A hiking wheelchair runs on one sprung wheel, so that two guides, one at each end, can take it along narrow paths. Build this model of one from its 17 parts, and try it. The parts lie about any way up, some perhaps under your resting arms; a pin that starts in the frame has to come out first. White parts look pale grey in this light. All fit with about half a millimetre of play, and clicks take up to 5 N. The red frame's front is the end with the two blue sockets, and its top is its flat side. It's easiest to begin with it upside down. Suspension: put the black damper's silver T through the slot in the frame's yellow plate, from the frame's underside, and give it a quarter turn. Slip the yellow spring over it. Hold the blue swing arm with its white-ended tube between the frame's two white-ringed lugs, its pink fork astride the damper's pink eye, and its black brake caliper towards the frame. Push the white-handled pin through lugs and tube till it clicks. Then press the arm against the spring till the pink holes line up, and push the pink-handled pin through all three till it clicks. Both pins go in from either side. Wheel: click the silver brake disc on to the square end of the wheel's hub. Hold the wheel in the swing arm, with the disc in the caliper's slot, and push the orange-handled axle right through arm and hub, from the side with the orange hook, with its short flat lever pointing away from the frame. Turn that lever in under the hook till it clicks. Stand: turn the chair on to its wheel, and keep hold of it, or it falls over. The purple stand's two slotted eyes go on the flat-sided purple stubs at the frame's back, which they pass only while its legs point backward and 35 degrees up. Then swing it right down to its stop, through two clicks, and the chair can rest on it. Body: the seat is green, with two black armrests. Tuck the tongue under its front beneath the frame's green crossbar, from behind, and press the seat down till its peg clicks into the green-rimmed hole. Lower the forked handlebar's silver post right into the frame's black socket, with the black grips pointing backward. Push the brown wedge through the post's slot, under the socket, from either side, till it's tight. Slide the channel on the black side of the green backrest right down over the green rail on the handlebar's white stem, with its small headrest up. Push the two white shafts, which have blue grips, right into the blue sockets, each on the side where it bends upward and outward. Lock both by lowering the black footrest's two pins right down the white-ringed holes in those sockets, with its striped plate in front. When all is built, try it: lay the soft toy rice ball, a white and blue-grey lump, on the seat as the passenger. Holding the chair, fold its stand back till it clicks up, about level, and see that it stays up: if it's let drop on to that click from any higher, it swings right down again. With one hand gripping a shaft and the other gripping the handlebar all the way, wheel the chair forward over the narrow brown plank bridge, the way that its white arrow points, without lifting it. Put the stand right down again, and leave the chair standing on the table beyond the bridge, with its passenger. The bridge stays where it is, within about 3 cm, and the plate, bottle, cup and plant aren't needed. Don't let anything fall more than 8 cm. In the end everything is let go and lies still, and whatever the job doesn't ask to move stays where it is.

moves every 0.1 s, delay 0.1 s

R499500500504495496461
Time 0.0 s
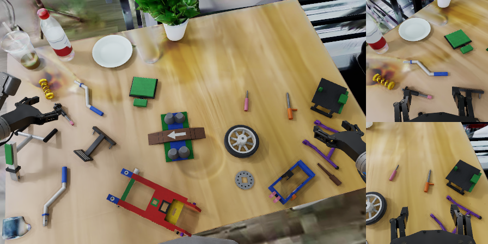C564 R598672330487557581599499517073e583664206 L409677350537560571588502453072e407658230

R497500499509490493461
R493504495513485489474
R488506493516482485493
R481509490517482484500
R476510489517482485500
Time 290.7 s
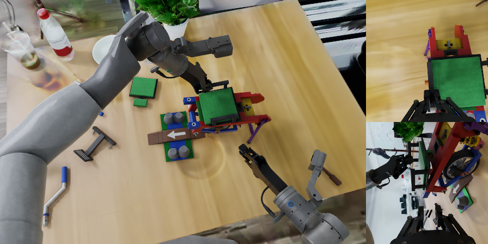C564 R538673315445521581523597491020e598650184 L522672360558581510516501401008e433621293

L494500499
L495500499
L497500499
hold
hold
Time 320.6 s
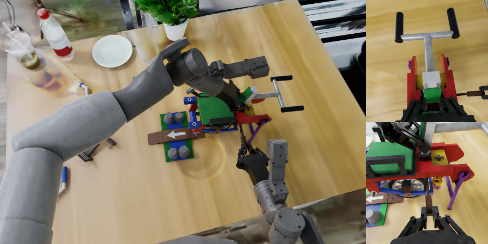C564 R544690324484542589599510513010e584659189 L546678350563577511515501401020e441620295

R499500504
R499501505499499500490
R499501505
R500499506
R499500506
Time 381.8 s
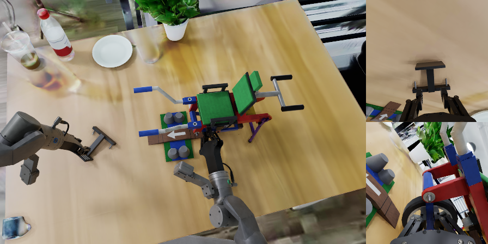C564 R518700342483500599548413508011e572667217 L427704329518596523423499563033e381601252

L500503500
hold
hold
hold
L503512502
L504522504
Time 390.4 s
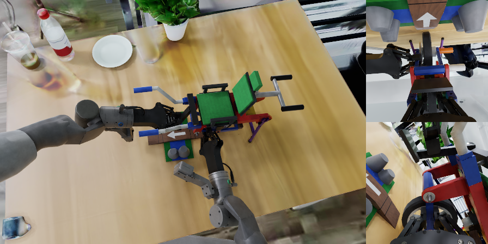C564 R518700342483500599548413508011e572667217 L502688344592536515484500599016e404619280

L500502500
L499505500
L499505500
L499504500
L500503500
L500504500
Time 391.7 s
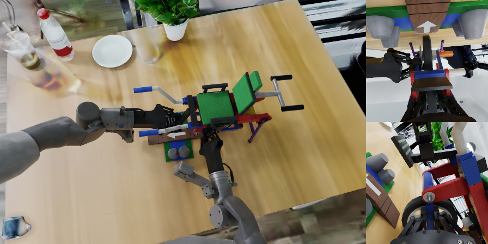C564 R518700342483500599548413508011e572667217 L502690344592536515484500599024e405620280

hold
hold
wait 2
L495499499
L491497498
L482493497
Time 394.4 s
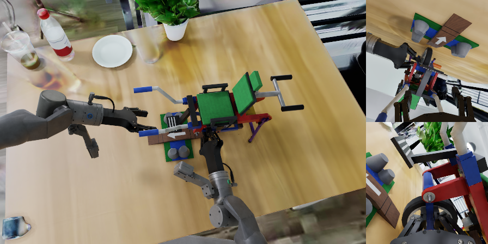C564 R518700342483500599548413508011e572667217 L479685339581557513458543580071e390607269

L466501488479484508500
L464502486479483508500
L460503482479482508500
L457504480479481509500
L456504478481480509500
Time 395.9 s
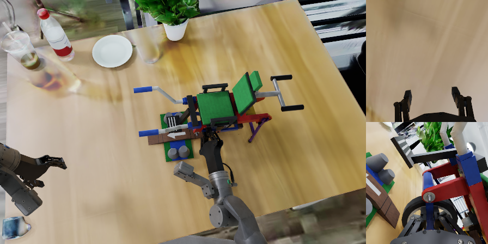C564 R518700342483500599548413508011e572667217 L411695301525597503424522438071e376598228

L466510464492473512500e502484480
L469511461492473512500
L472511463493473512500
L476510467495473513500
L479510469497473513500
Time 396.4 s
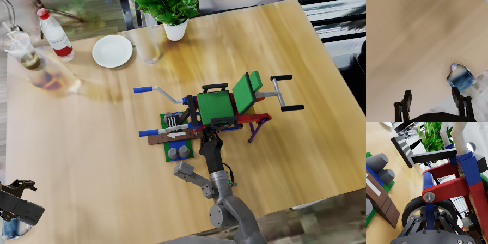C564 R518700342483500599548413508011e572667217 L393700284502600499464500407071e377593217

L483509473498474513500
L486509477499474513500e500493505
L492508484500477511500e498496511
L495507487500480511500
L498505494501486508500
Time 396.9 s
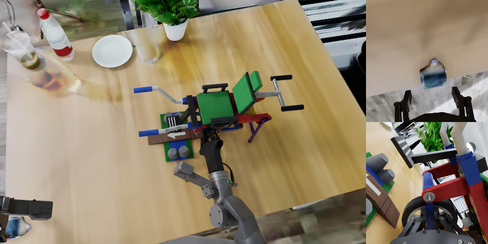C564 R518700342483500599548413508011e572667217 L384704274479598495513497401071e377591217

L501505496501491505500
L501502499501495503500
L502501500
hold
hold
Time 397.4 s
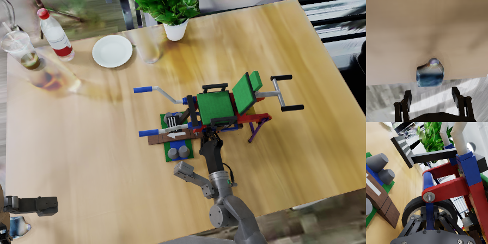C564 R518700342483500599548413508011e572667217 L384705272473596493525500403071e377593221

hold
L499510500
L496518499
L495517497
L496514497
L497512498
L497510498
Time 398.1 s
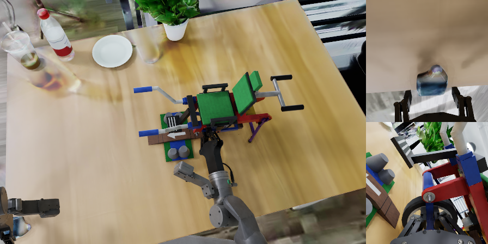C564 R518700342483500599548413508011e572667217 L383712272473596494525501403071e376594224

L498508498
L498507498
L499507498499500499500
L499506498
L498505499
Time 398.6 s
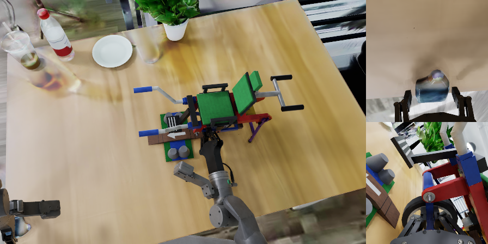C564 R518700342483500599548413508011e572667217 L382716272474596493525500403071e376595226

L498506499
L499504499499500500460
L500501499499500500460
L500500499500500500460
L500500499500500500460
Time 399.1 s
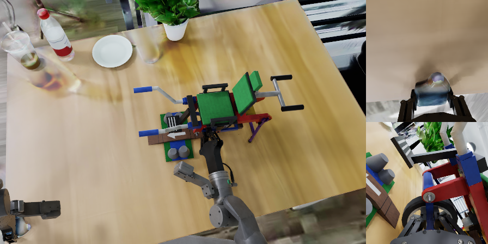C564 R518700342483500599548413508011e572667217 L381718271474596492525499403050e376596227

L500500499500500500460
L499500499500500500460
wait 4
L500497499
L500494499
L500487501
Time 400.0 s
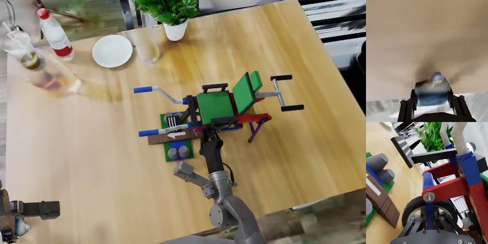C564 R518700342483500599548413508011e572667217 L381717271474596493525499403050e376595226

L500480502
L500476503
L500475503
L500485503
L501495503
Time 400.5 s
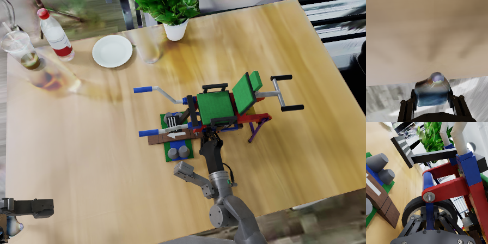C564 R518700342483500599548413508011e572667217 L381708271474596492525499403050e377593220

hold
hold
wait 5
L505494511501501500490
L511489521502503499490
L521487539505506497490
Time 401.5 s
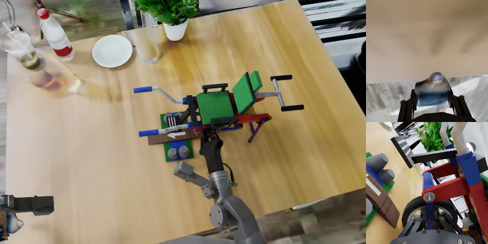C564 R518700342483500599548413508011e572667217 L383705274474596493525500403050e377593221

L526487549507508496490
L528487554507509496490
L528486553507509496490
L530484552507510497490
L531483550506510497490
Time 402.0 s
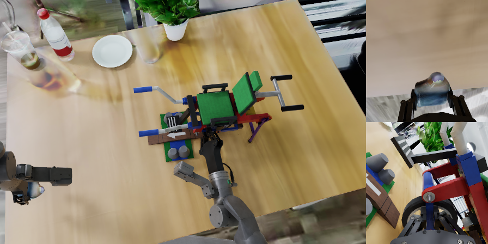C564 R518700342483500599548413508011e572667217 L397698297481598507511509401050e376597231

L533482549506510496490
L532480549507510497490
L533478546507510497490
L535477545506511497490
L536476543506511498490
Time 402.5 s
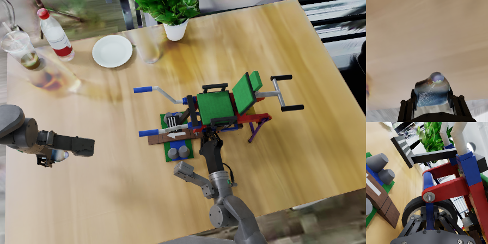C564 R518700342483500599548413508011e572667217 L414688321489597520494520402050e379601245

L538475542506511498490
L539473539506512498490
L540472538506512499490e512507529
L541471535506512499490e514505529
L544473531505513498490
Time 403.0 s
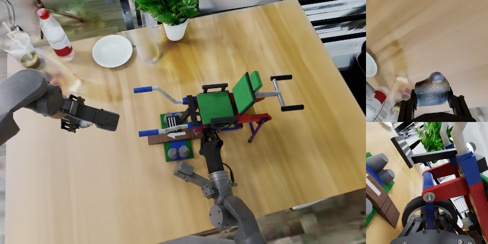C564 R518700342483500599548413508011e572667217 L432676339496595531476529407050e384603259

L544471529505514500490
L545469528505514501490
L547469525505514501490
L548470524505515501490
L550471520504516502490e524481527
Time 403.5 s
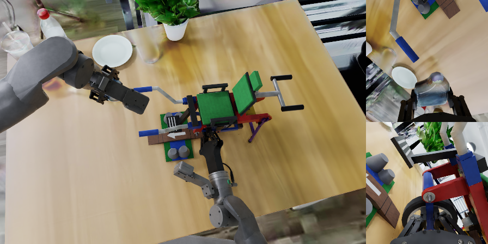C564 R518700342483500599548413508011e572667217 L458660353506592539452537420050e395601275

L550471518504517503490e526476526
L551472515505518505490
L553476512504518505490
L556481507503520507490
L556484505503522508490e538477521
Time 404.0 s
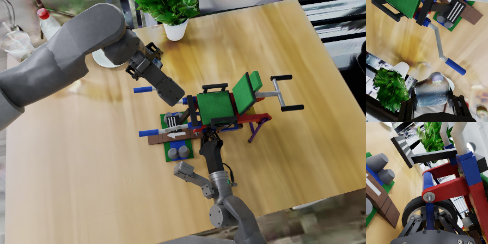C564 R518700342483500599548413508011e572667217 L482647360513590542430538440050e408593286

L558493500502525510490e543475519
L556498498501526513490
L553511492499527515490
L548520490498527516490
L538531487496526517490e549491508
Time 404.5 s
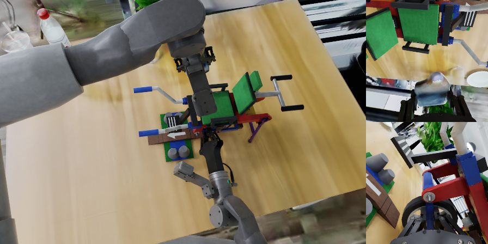C564 R518700342483500599548413508011e572667217 L513646358512592538403519486050e433584296

L531538485495526517490e548493505
L518535488495523516490
L512533488494519514490
L507526491495513510490
L505518493497509507490e522494498
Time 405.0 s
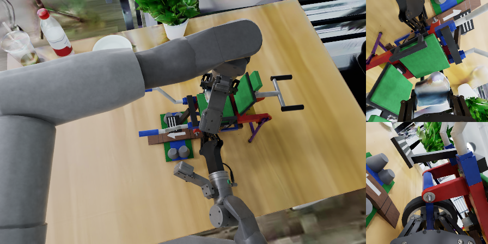C564 R518700342483500599548413508011e572667217 L525662350500596527404493527050e453584297

L502509497498504503490e513490497
L499501501
hold
hold
hold
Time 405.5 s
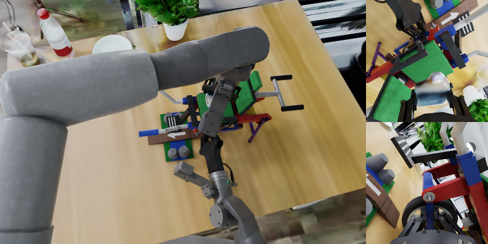C564 R518700342483500599548413508011e572667217 L526665349498597525406489532050e458583297

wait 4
L499507500
L498514500
L497518499
L497516499
L498512500e503499499
L498510500e504498499
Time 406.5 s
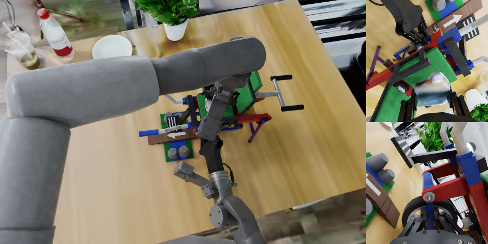C564 R518700342483500599548413508011e572667217 L525671349498597525406490532050e458585297

L498507501
L498506501
L499507500
L499507500
L499507500501500501490
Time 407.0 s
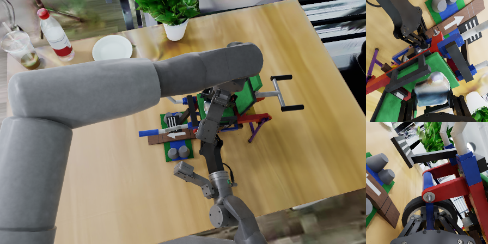C564 R518700342483500599548413508011e572667217 L525674349498597525406490532050e458585297

L499506500
L500505499
L500503499
hold
hold
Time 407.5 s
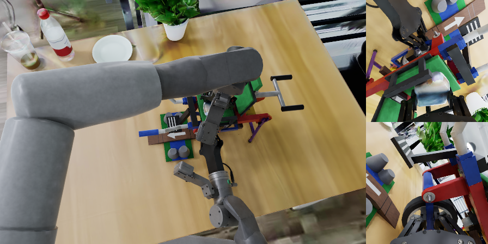C564 R518700342483500599548413508011e572667217 L525676349497597526406489532049e459586297

hold
L499501500500500500523
L499501500500500500523
L499500500500500500519
hold
hold
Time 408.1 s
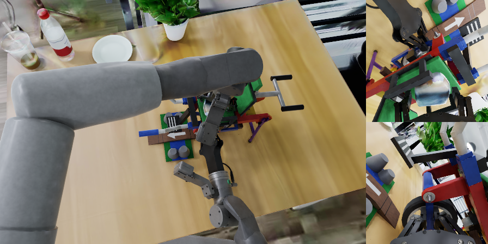C564 R518700342483500599548413508011e572667217 L525677349497597526406489532071e459586297

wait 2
L500495500
L500490498
L502481495
L502475494
L502474495
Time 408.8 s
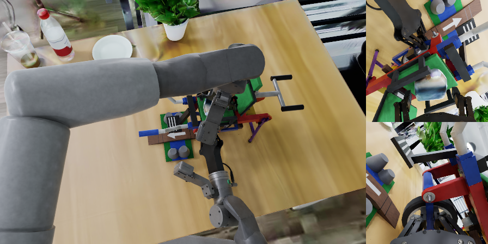C564 R518700342483500599548413508011e572667217 L525672348497597526406488532071e458583297

L502477495
L501487497
L501495499e502493498
Le502495498
hold
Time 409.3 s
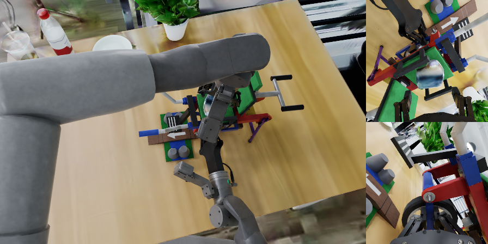C564 R518700342483500599548413508011e572667217 L525665346497597526406489532071e457578296

hold
hold
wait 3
L499500500499495495460
L498500500499490491460
L489500501498483485472
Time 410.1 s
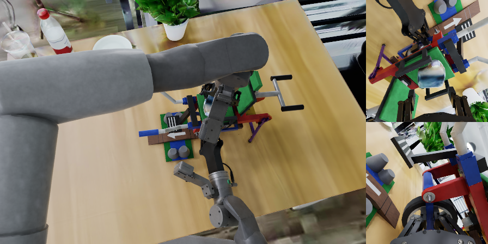C564 R518700342483500599548413508011e572667217 L525664346500597525404493528049e454578296

L484500500497479480491
L474500501497478480500
L470500500497478480500
L464500500497478480500
L460500500497478480500
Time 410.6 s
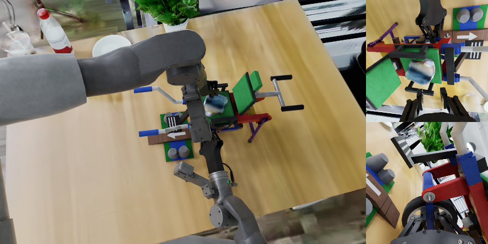C564 R518700342483500599548413508011e572667217 L515664347525594525405528489031e429581293

L457501500497478480500
L455501500497478479500
L455500500497477479500
L455500500497477480500
L458501500497478480500e460525458
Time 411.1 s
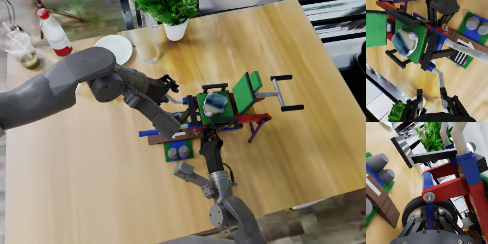C564 R518700342483500599548413508011e572667217 L493663349547581535434559453031e400589279

L460501501497478480500e466525457
L465501500497477480500
L469501500497477480500
L478502499497480482500
L485503499498483485500
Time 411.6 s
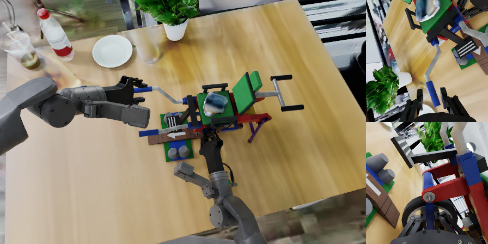C564 R518700342483500599548413508011e572667217 L476662351557563552484571431031e385598261

L492502499498488489500
L495503499498491492500
L498501500499495496500
L499502498
hold
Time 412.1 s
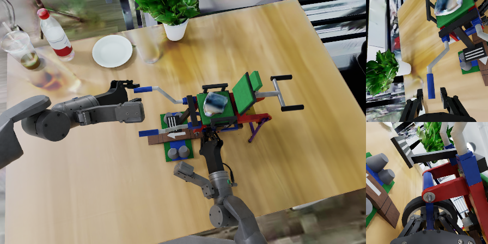C564 R518700342483500599548413508011e572667217 L474663351557556560507570429031e382600256

hold
L498501500
L498501500
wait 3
L505506506
L509510511501500501500
L511510510
L508509508
L507508507
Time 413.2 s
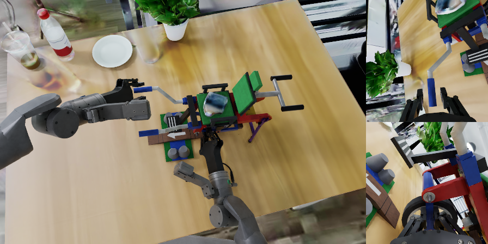C564 R518700342483500599548413508011e572667217 L476666354556556561507570429031e385601260

L506507505
L506505504
L505504504
L504504504501500500500
L504504504
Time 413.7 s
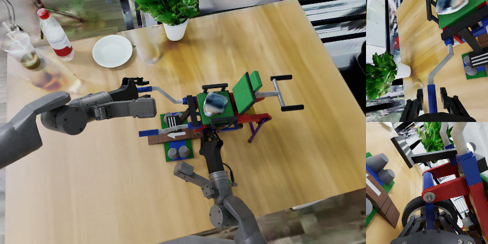C564 R518700342483500599548413508011e572667217 L479668357556556561507570429031e387602264

L504504502
L504503502
L502502502500500500468
L501502501500500500468
L501501500500500500482
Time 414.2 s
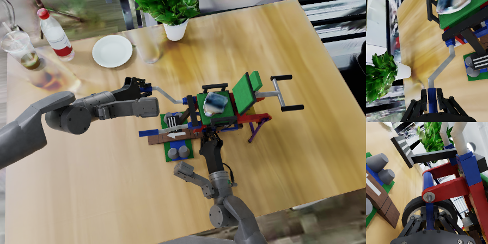C564 R518700342483500599548413508011e572667217 L480669358556556562507571430015e388603266

L501501500500500500487
L501501500500500500487
L501501500500500500487
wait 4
R499500499500500500519
R499500499500500500519
R499500499500500500515
hold
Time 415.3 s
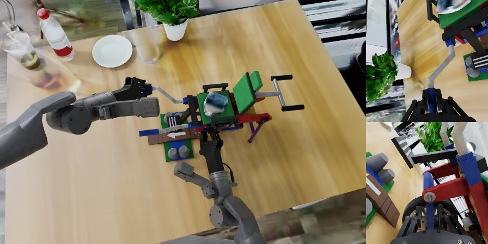C564 R518700342483500599548413508028e572667216 L480669358556556562507571430013e388603266

hold
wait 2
R501500495
R502500490
R505502482
R507502476
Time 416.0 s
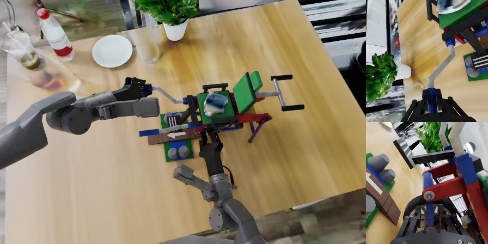C564 R518700340483499599549413508029e573667215 L480670358556556562507571430013e388603266

R506502475
R505502477
R503502487
R502502496
hold
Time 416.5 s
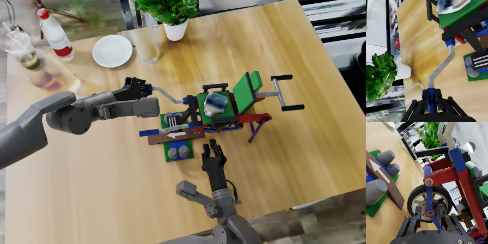C564 R520700330483500599549413508029e577666207 L480670358556556562507571430013e388603266

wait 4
L498503499501500499490
L496506499501500497490
L496504499
L496504500501500498490
L496504500501500497490
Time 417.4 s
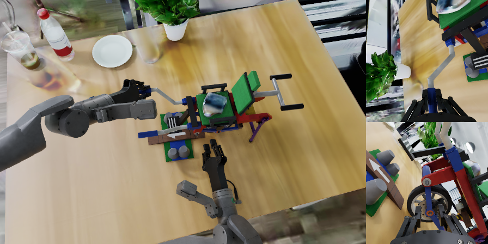C564 R520700330483500599548413508029e577666207 L479671358557553562509571430013e387604265

L495505499501500497490
L495504499501500497490
L496504500501500497490
L496504500501500497490
L498502500
